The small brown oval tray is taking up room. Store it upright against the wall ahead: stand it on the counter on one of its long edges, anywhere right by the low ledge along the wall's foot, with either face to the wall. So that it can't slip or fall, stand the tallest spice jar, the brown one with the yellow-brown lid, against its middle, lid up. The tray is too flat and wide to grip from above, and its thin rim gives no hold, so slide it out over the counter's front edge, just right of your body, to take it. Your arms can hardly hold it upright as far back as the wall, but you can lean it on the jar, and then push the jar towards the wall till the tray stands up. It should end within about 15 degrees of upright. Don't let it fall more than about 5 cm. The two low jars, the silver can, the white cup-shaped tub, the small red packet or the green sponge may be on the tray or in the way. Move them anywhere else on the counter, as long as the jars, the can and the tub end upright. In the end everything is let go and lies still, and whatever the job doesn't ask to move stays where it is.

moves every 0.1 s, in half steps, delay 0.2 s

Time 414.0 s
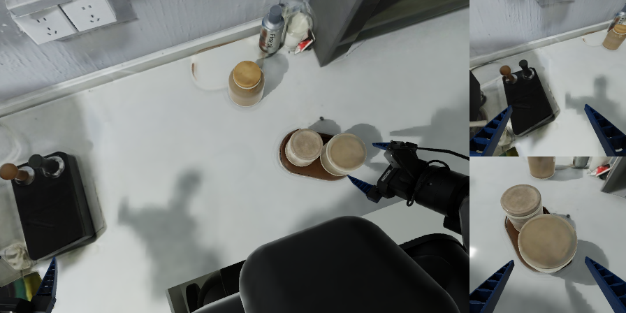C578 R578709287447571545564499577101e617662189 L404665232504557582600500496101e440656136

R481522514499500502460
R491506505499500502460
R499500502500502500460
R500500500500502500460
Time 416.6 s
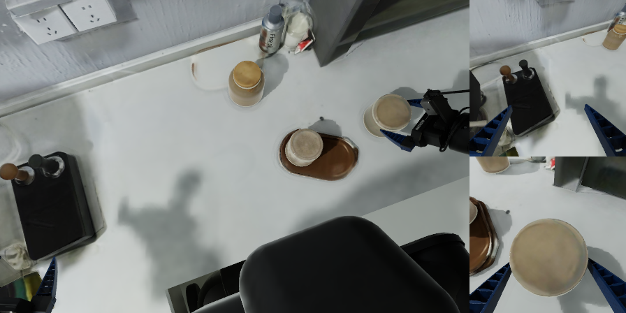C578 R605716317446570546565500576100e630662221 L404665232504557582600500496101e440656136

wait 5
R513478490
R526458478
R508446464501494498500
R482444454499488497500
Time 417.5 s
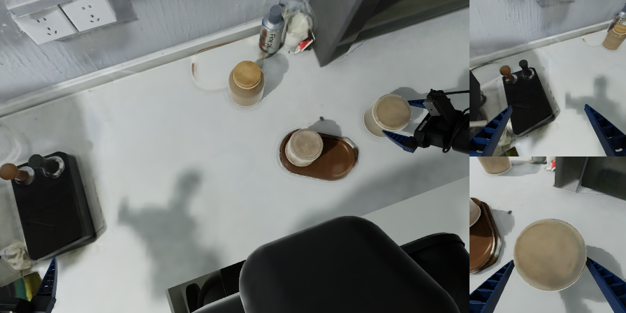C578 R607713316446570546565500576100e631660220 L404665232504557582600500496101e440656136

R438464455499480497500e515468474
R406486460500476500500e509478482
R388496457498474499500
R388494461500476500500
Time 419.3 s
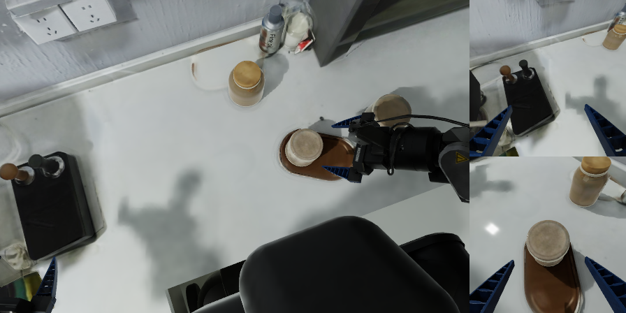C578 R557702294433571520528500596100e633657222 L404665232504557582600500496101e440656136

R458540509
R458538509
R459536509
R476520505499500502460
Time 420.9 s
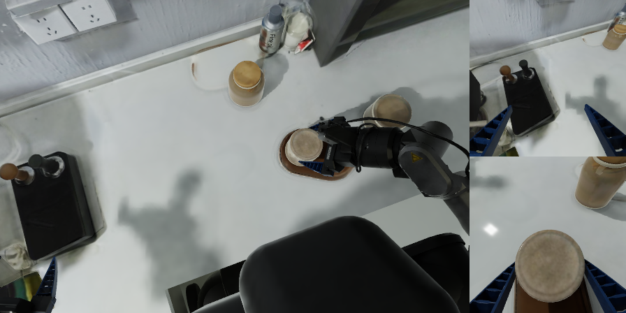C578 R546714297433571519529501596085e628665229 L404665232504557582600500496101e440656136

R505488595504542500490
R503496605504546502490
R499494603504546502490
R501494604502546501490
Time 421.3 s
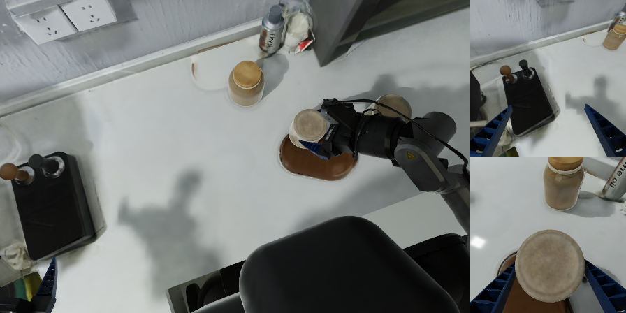C578 R548710311440572535551500586085e625667232 L404665232504557582600500496101e440656136

R497494602503546503490
R498496590503540503490
R494500573501532503490
R494518545502518501490
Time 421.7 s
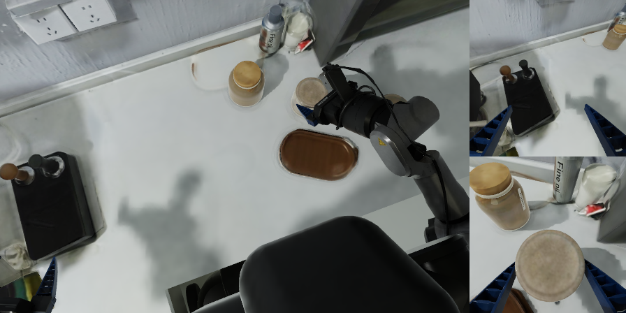C578 R550711332457572555578500562085e615675241 L404665232504557582600500496101e440656136

R491532518502506501490
R497524503500502500518
R497504501502500501518
R499498502502500501514
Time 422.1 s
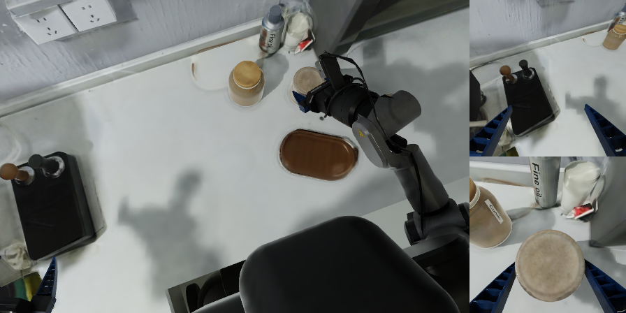C578 R549715340463571560585500553086e608679244 L404665232504557582600500496101e440656136

hold
hold
hold
hold
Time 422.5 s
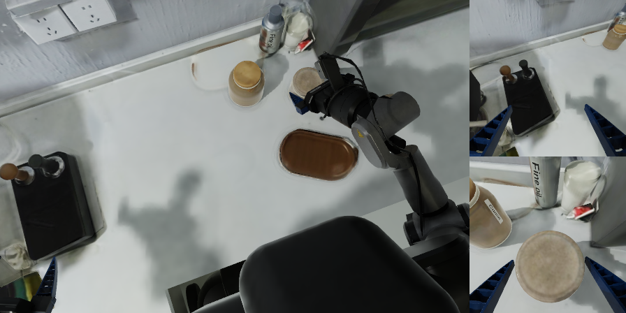C578 R549715340463571560585500553101e608679243 L404665232504557582600500496101e440656136

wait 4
R512502481
R524502462
R534516443496510498500
R538526433493518497500
R527536440490524498493
R518536456491530496493
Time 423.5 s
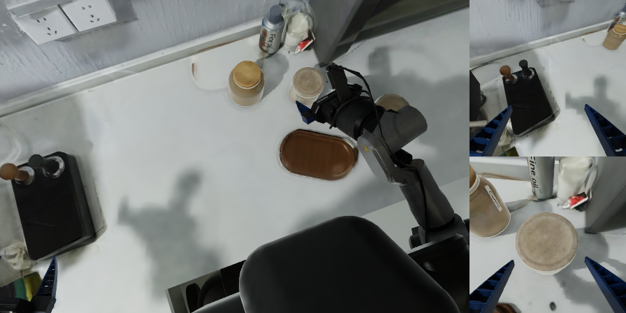C578 R554717332466571561588500548101e609680235 L404665232504557582600500496101e440656136

R504530465490524498494
R498524473492518499500
R501512487496510498500
R494506493e506498502
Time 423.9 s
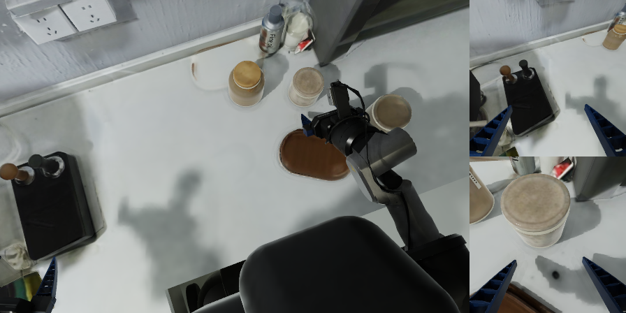C578 R559723324480576562595500531093e604684226 L404665232504557582600500496101e440656136

Re511496505
hold
hold
hold
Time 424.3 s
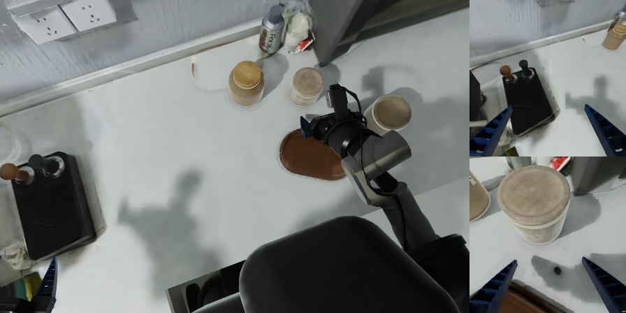C578 R558724322482577562596500528092e603684225 L404665232504557582600500496101e440656136

R502516496
R502530494
R503532493
R502522496
R499512497
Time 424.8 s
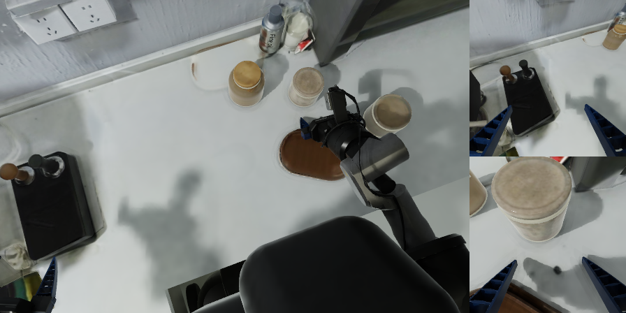C578 R559727322482576562596500528092e603684224 L404665232504557582600500496101e440656136

R499506497
R500506496
R500506496
R500506496
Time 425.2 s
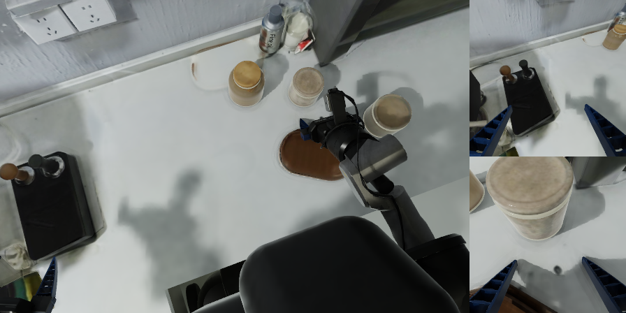C578 R559729322482576562596500528092e603684223 L404665232504557582600500496101e440656136

R500506496
R500506496
R500506496
R502504496
R502504496
R502504496
R502504496
R502504496
R497504486498496499500
R491502475496492498500
R487502462496488498500
R487502458496486498500
R488502450496486498500
R488502445496486498500
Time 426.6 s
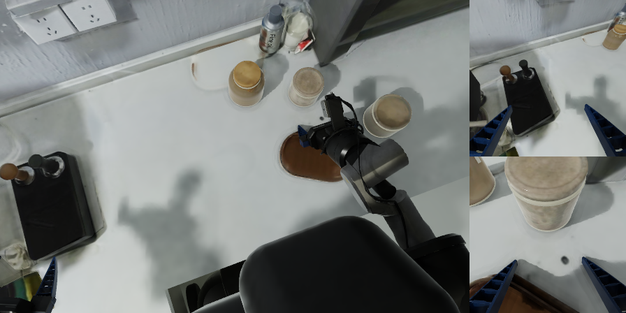C578 R557729317478577560594500534092e605683221 L404665232504557582600500496101e440656136

R493502443498490499500
R499502444500492500500
R506502442500494500500
R511502442
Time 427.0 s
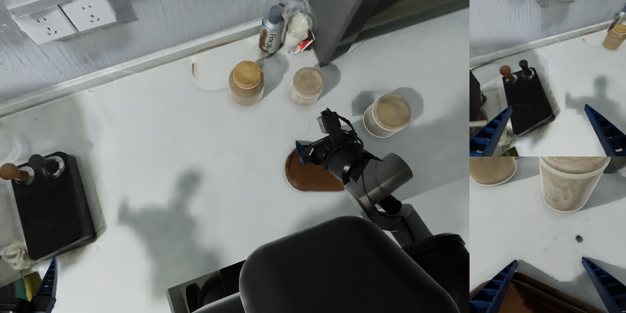C578 R554729306474578557591500542092e609680213 L404665232504557582600500496101e440656136

R513502443498498499500
R514502443e494474431
R518502445500498500500e488470424
R522502446
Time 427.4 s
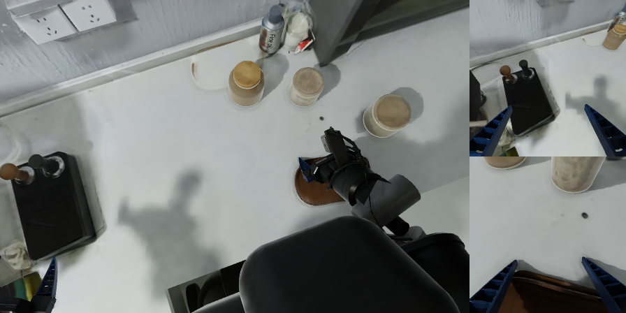C578 R556728295472578556589500545092e611674202 L404665232504557582600500496101e440656136

R533502451502508501500
R539502458502514501500
R540502456502514501500e464456423
R538502455502514501500e459452425
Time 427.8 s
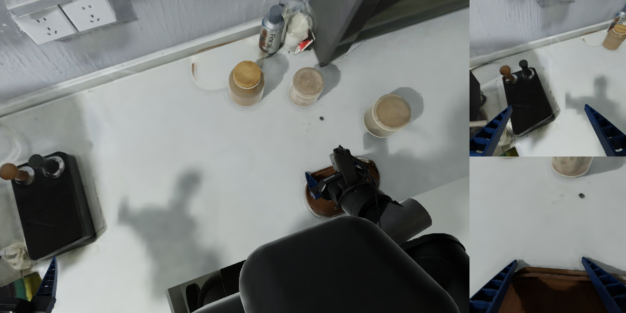C578 R561728285473576558590500543092e610667187 L404665232504557582600500496101e440656136

R534502460501514503500
R528500464502508501500
R515502478
R506502491e489494489
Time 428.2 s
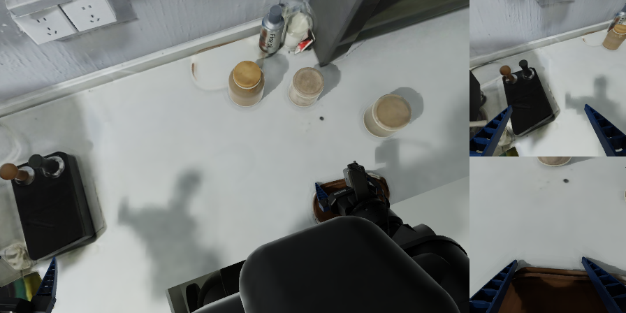C578 R567728277477575562594500535092e604658175 L404665232504557582600500496101e440656136

hold
hold
hold
hold
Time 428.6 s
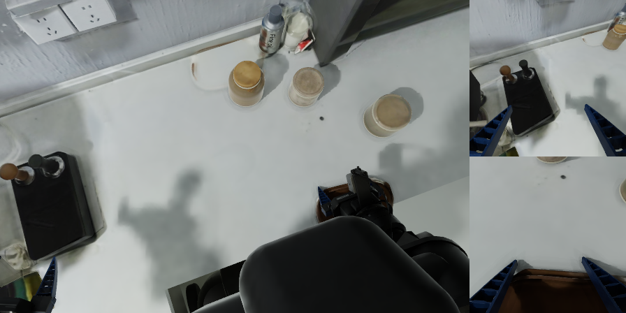C578 R568728275477575563594500534092e603655172 L404665232504557582600500496101e440656136

R503478503511500505490 L514506525503504499500
R506454507525500508490 L529510551507508499500
R522456488536490495485 L548516582510516497500e480500511
R533468466542480482489 L560522602512518496500e471504523
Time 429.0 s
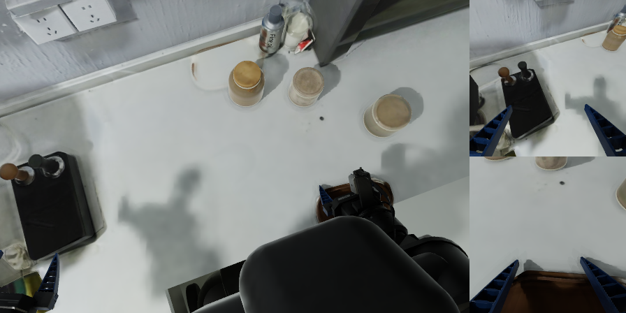C578 R568725276475570567594501534085e604651170 L405666235505556583600500494101e439657137

R543488442537472468488 L568528608512520496500
R546498435537468461493 L569524610514522497500
R549502432538468459490 L569522612514522497500
R549504433538470459493e534478516 L569522612514520497500
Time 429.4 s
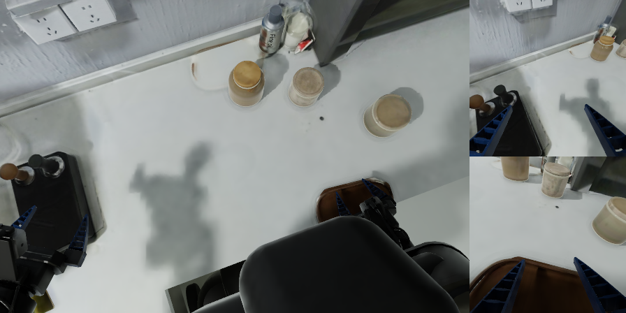C578 R576718269472550582585473545068e607637166 L417670256516548586598499482101e434660144

R551500439538470459490e543492526 L572524609512520496500
R547500437538466459493 L575524606510522497500
R546500439540466460490 L581522602506522500500
R548500442540468460493 L587522598504522502500
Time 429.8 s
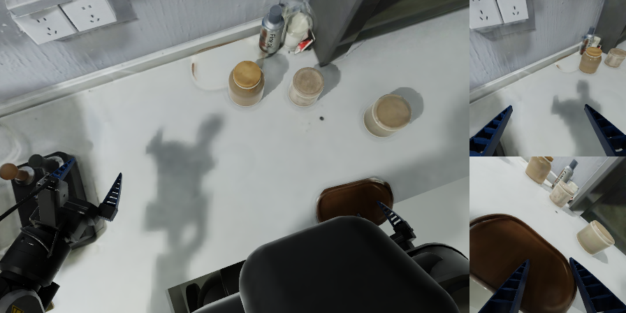C578 R586718256466535587560436549055e611633168 L431675279529539587595499468101e427668159

R546508452541472458491e525548534 L594522592499522502500
R540516460543474457494e528562544 L598522588497520503500
R523534481539480462500 L603520581493520506500
R513548501538488464500 L607522576491522507500
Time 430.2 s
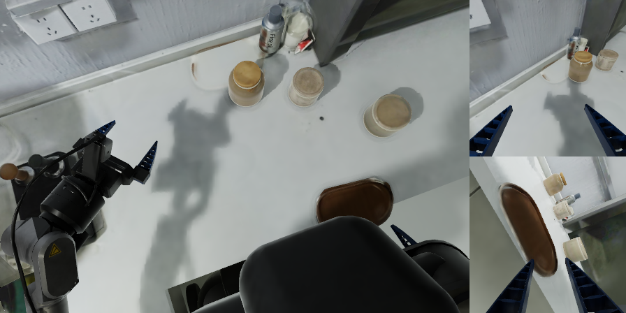C578 R596719243455520587524409534043e614642173 L449681299541539582589501455101e423672180

R504540512533492472500 L611520573488522508500
R501532513525494480500e500568554 L614520570485520509500
R498516510513496490500e510534539 L614518570487520510500
R493506506 L612520569487520510500
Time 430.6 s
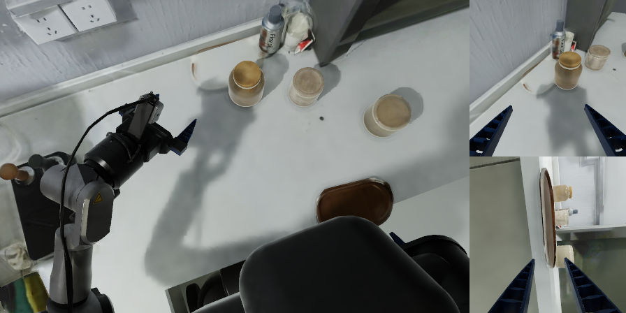C578 R600727242452511587498401511042e613657181 L470686314550548572582501442101e426672204

R495498502 L602520561488518508500
R497496503 L594516556491518507500
R497496503e517500518 L569512543493514508500
R497496503e520498521 L553508530493510506500
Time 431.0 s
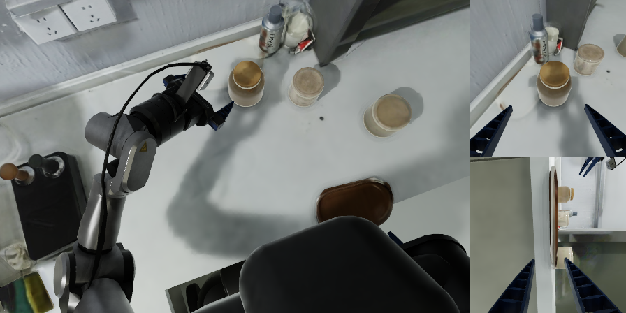C578 R600729242451510587495401509042e614661185 L491691328555558560573501432101e435668226

R491498501 L526504515
R495498502 L511500505
R497498503
R497498503
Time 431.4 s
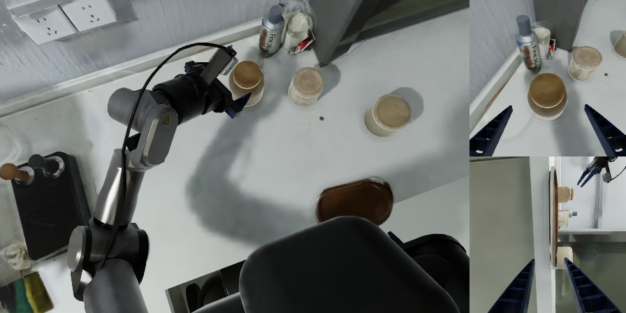C578 R600728242451510587495400508042e616660187 L500693333557562555569500428101e442664236

R497498503
R497498501
R497498501
R498498504
R498498504
R497498501
R497498501
R499498502
R499496502
R497496503 L512514513
R497498503 L524530525
L531536530
L530536532
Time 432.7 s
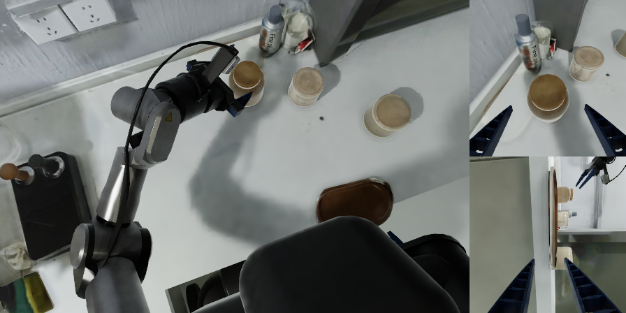C578 R599728242451510586495400508042e616660187 L502695335557562554569500428101e444664237

L530532532
L527530528
L515516515501498498460e507486514
L505504504501498498460e491490505
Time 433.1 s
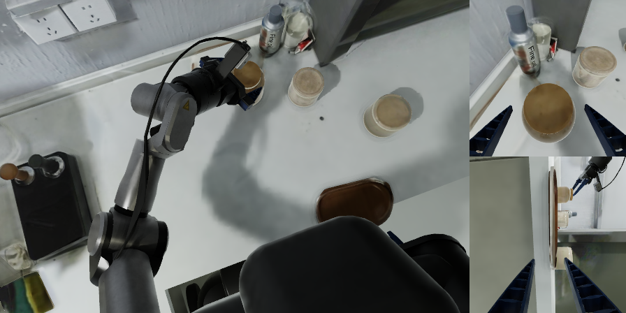C578 R599728242451510586495400508042e616660187 L508702341557562554569500427101e451663241

L493502501499500502460
L497498501500500500460
L497498501500500500460
L497500501500500500460
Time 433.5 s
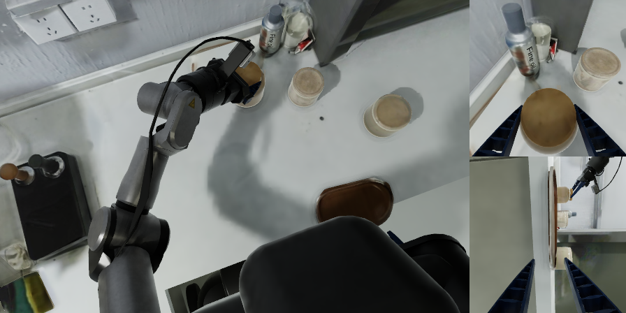C578 R599728243451509586495400508042e616660187 L510704342557561554569500428070e452662243

hold
hold
hold
hold
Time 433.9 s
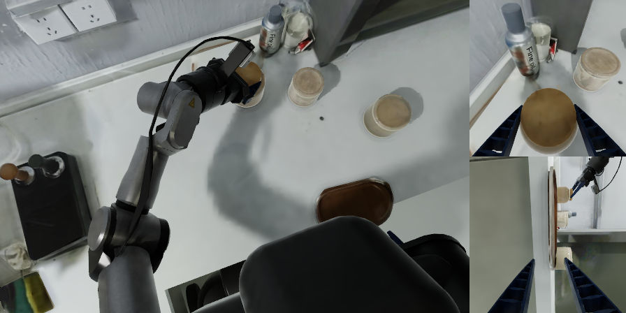C578 R599728243451509586495400508042e616660187 L510704342557562554569500427070e452661243

L492478503
L486456507
L456458528
L431474541
L426496539
L446500532
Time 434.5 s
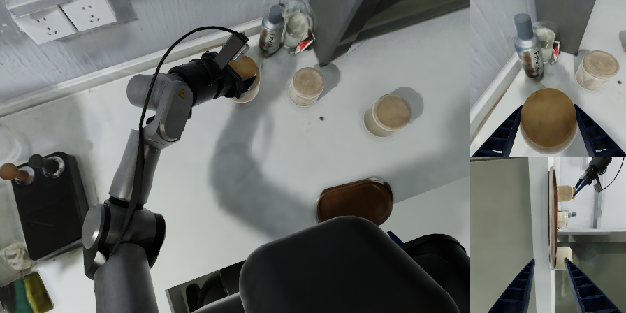C578 R599728243451509586495400508042e616660187 L504699345557562553568500427070e451657245

L477512519
L499524508
L507514503501500498529
L503498503501498498529
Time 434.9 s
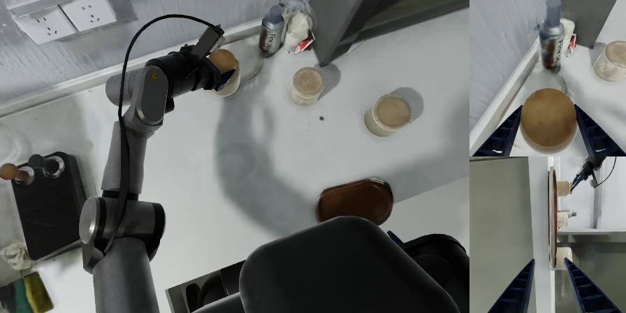C578 R599728243451509586495400508042e616660187 L494703350557562554569500428070e451652248

L502498501500500500524
L502500501500500500506
hold
hold
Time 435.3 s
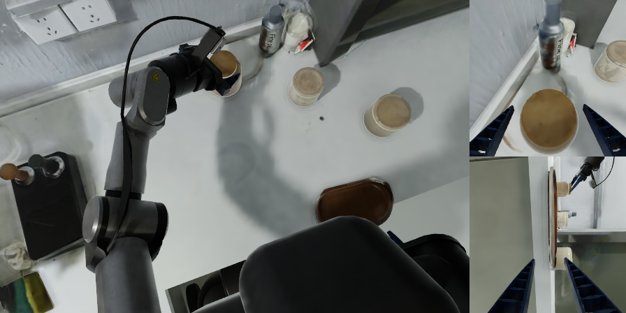C578 R599728243451509586495400508042e616661187 L494703350557562554569500428097e452653248

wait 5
R491500516507502505500 L485478485
R481500531512502507500 L469458470
R475504540510502506500 L441452448501494503500
R477504540509502506500 L432452429499490502500
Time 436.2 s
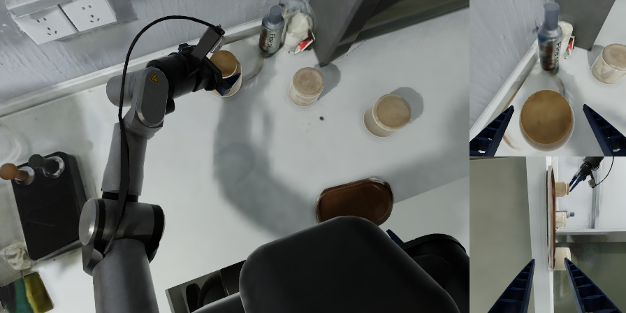C578 R598728244451506587497400505042e616662188 L493700348557561554569499428097e449654245

R480502539e510506519 L423466414498484504500
R480500537e517494516 L420474409498478504500
R484500517497498501460 L420478405498476504500
R496500505500500500460 L419478407497476503500
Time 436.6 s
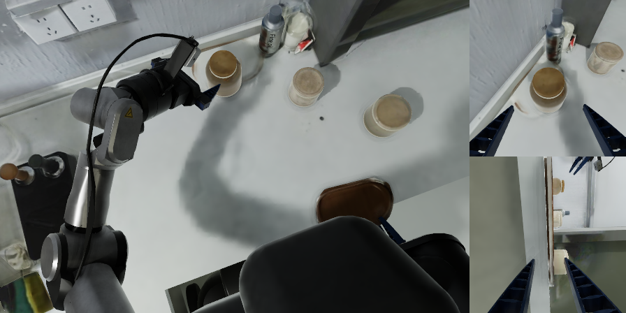C578 R594728253452500588500400499042e615666192 L479690334551562560577499436097e431659231

R503502499500500500475 L417478406497476503500
R501502498500500500495 L417476406497476503500
L420478405497476503500
L420476405498474504500
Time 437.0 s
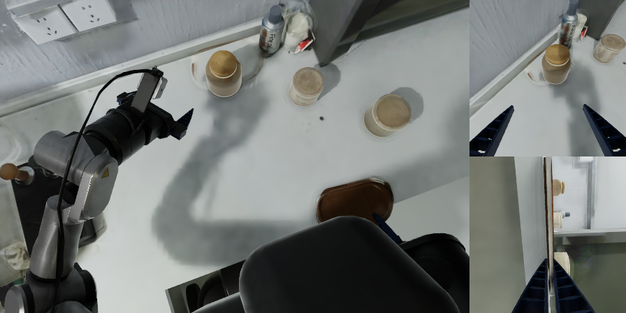C578 R592728254451500587500400499006e616666192 L463684314539564566587499451097e418661211

L427480414497476503500
L433482421496480505500
L450486438497484503500
Re509496506 L461490454499488502500
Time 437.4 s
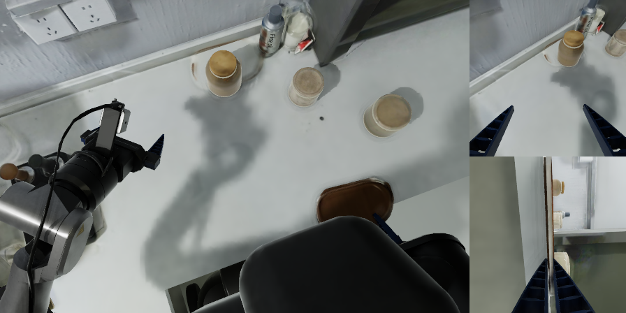C578 R592728254451499587500400499006e616666193 L448679296525566571594499467097e411658192

Re509496506 L478496474499494502500e492480467
L493500491e492482488
L499502497
L501504498
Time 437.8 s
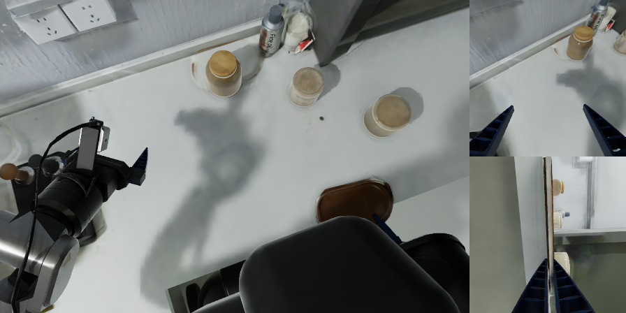C578 R592728254451499587500400499006e617665193 L441677289519566572597500474097e409654182

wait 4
R499472508
R498442514
R492412542
R483406569
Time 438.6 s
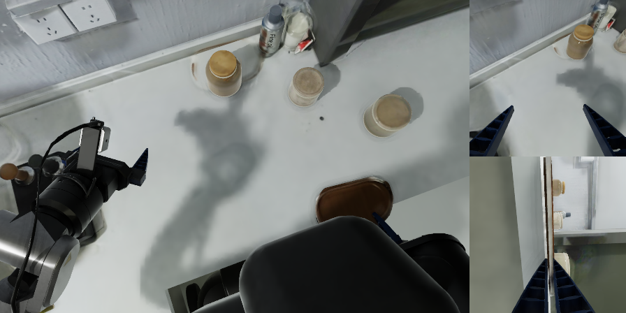C578 R592725255451501587499400501006e620661192 L441677289519567572597500474097e409653182

R478396582
R478398582
R472400584501500503496
R469404587
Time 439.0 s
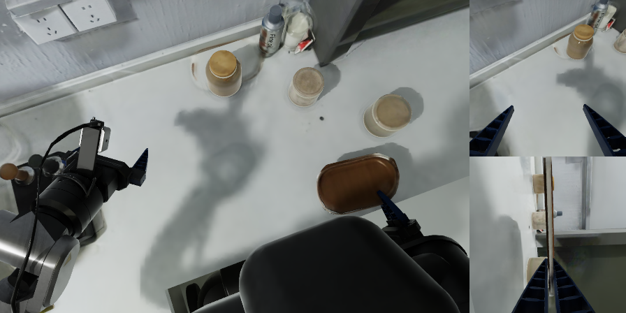C578 R588708269451501587499400501006e629645191 L441677289519567572597500474097e409653182

R459412591497498501496
R451422594495496502496
R443432598493494501496
R438440600493494501496e501524513
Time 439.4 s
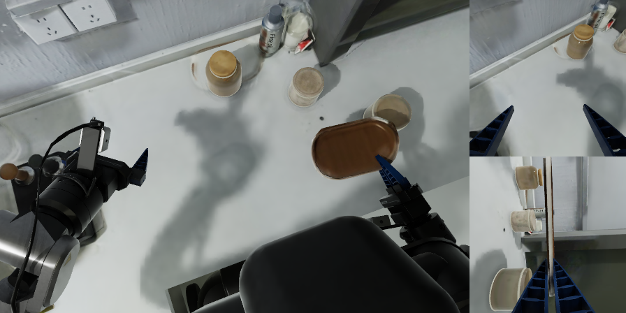C578 R582692288452505587500400505006e634636195 L441677289519567572597500474097e409653182

R432436602492494503496e490556509
R435434605492498503496
R428436602491496501496
R422436600488496502496
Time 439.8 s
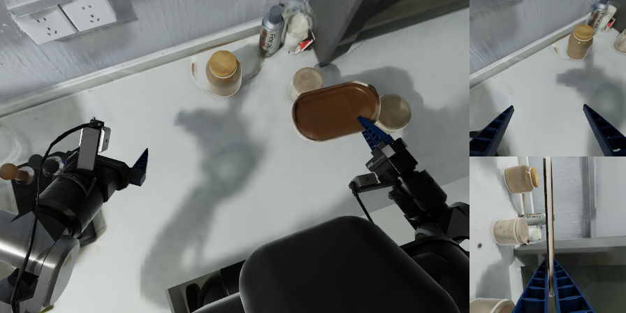C578 R569684308449515584499401517006e633643199 L441677289519567572597500474097e409653182

R411440602483498500496e389682614
R400442606476498495496e404642683
R387446603471498491496e417586734
R377450595468496489496e425528759
